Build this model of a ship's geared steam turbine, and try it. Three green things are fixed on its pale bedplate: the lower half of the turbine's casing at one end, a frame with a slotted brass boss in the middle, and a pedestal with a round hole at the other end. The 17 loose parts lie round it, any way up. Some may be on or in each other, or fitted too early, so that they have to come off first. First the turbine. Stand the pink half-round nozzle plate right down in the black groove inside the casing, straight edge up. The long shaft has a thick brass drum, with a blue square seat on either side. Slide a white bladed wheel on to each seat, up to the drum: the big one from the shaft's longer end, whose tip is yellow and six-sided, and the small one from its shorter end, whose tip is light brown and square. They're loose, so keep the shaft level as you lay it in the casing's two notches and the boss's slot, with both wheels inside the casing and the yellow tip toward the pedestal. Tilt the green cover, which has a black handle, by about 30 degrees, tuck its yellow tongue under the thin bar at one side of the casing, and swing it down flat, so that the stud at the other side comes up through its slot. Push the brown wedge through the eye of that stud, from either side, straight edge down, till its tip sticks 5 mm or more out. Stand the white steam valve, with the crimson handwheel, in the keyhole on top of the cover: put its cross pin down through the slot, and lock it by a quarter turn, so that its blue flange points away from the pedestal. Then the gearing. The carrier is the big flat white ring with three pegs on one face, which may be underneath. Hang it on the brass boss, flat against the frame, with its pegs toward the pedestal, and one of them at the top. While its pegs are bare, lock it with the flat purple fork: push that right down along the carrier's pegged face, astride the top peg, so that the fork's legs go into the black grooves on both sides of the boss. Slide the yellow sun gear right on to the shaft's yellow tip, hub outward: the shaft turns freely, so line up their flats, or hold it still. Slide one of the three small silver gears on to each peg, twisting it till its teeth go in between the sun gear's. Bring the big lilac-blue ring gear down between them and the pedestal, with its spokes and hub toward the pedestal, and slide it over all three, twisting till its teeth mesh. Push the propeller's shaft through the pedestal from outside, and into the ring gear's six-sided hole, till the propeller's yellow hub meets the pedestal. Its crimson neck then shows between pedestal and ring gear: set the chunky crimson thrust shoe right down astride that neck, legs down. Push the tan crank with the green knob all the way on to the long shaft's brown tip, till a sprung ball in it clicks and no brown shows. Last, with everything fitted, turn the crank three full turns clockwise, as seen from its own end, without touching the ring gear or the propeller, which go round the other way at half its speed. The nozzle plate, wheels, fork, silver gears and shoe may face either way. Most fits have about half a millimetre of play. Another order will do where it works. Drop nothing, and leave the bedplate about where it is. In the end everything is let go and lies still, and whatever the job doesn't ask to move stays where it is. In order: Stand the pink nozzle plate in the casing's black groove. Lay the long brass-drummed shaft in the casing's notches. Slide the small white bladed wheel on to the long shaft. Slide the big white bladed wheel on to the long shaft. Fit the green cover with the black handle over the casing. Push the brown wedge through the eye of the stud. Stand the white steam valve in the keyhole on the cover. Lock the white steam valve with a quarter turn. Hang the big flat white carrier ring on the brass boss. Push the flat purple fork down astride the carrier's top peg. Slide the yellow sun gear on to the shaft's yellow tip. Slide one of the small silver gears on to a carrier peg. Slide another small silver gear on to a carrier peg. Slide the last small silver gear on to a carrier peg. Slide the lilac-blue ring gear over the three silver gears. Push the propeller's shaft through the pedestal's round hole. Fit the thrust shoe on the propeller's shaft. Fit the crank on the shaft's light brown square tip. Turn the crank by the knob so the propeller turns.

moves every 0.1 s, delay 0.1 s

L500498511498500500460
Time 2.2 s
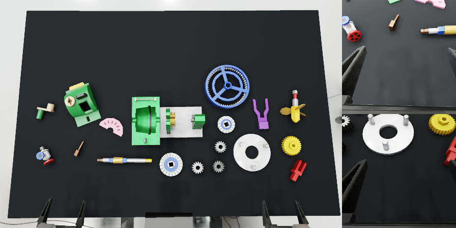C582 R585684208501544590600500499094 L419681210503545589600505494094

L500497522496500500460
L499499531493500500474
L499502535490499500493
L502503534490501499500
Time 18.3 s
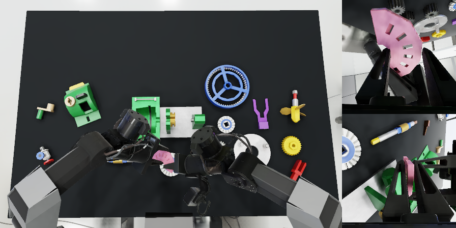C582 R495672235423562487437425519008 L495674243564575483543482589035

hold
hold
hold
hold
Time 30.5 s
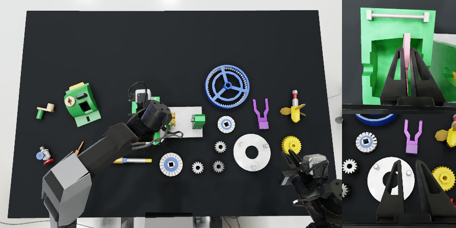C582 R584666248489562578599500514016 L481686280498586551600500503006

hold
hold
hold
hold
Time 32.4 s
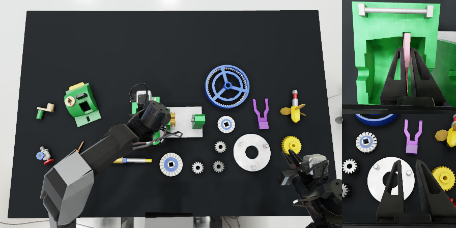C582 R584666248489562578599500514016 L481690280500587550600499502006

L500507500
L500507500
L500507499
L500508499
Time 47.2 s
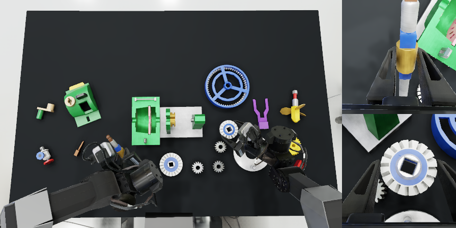C582 R549695266439560552567505574063 L462676247480582553585488551022

R479479497501494505490 L498489500505506501490
R474478495500493506490 L498487500506508503490
R469473495501492508490 L499486500506510503490
R480481497501495505490 L499489500504506501490
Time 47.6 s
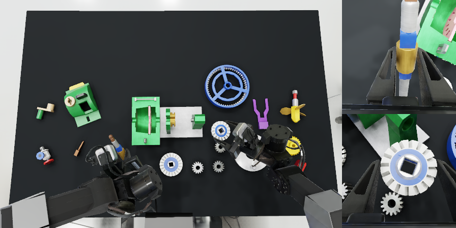C582 R538685264429553546559510580063 L463674247482578560592492538022

R480482496500495505490 L498489500505505500490
R475479495499494506490 L498489500506508502490
R469474494500492508490 L498488499506510503490
R479482496501494505490 L497489500505505501490
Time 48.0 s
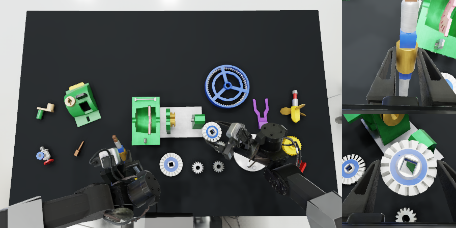C582 R530678263422547540552515584063 L464672246486574566596495526022

R480483495500494505490 L498489500505505501490
R475480493499493506490 L499489499505508503490
R469475492499492507490 L499488498506509503490
R469474490499492507490 L498487499506509502490
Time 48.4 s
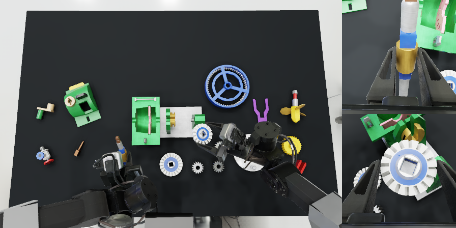C582 R521670260415541533543518588063 L464670246489570571599500515022

R470475489499492507490 L498488498506509502490
R470475489499492507490 L497488498507509502490
R481485493499495504490 L497490499505505500490
R481485492499494504490 L496490499504504500490
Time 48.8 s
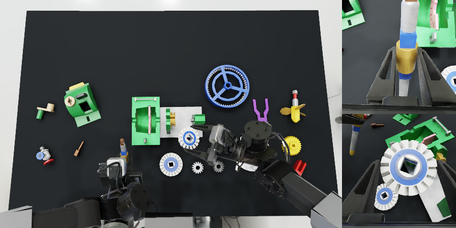C582 R510660257409533524533522592063 L465669245496565576600506500022

R477481489499493505490 L498489499505507502490
R472474487499491507490 L499488498506509502490
R482483491499494505490 L497491498504505500490
R482484490499494504490 L497491498504505500490
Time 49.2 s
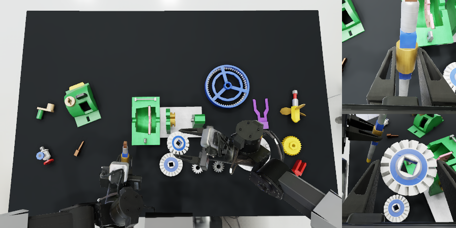C582 R503652253405527516523524594063 L466667244501561579599512490022

R478481487498493505490 L499490498505508502490
R473474484499491507490 L499489497506509501490
R482484490499494505490 L498492498503505499490
R482485489499494504490 L499492496503506500490
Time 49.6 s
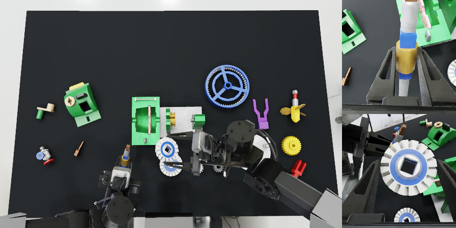C582 R495645249402520507512526596063 L466666243506557582596519480022

R479484487498493505490 L502490495505510502490
R478482486498493505490 L502490495505510501490
R480488489499494504490 L502491494505510501490
R482491490499495503490 L502491494505510502490
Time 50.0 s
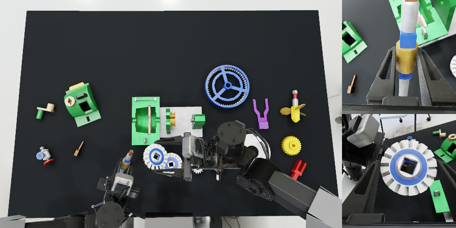C582 R488639245401514499503528596063 L468664241514553584591526469022

R485494491499496503490 L502490494504509501490
R490497494499497502490 L501492496503505499490
R493501497 L502492496503506499490
R493503498 L503492494503507500490
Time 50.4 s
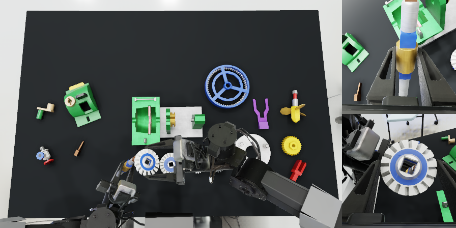C582 R484637242401511495498528596063 L469663239520550584586532461022

R493504498 L503492494503507500490
R493505497 L502491494503507500490
R495504498 L501492496502505499490
R495506497 L500493498501502497490
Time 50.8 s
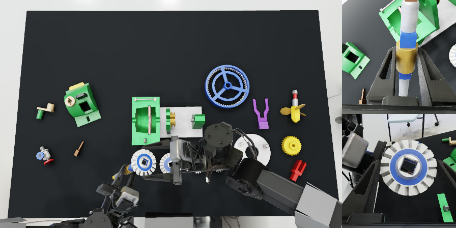C582 R482637242401510494497528596063 L471662237525548584581538454022

R495507497 L499494500501500497490
R496506497 L499494501
R497504498 L499495501
R498501499 L499496501
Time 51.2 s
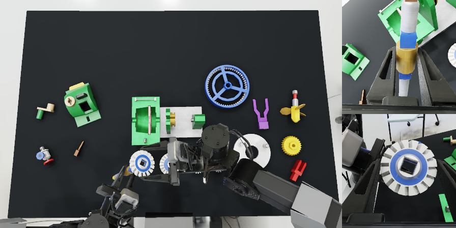C582 R481639241401510494497528596063 L471661236527547584580538453022

L499496501
L499497500
L500498500
hold
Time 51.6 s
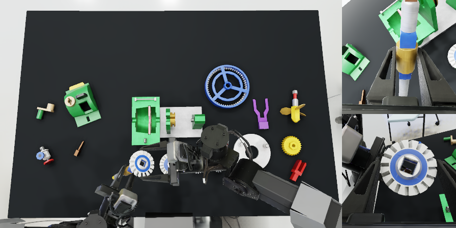C582 R481639241401510494497529596063 L471661236528546584581537454022

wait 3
R501502501500499499490
R501503502501499498490
R500504501
R498503499
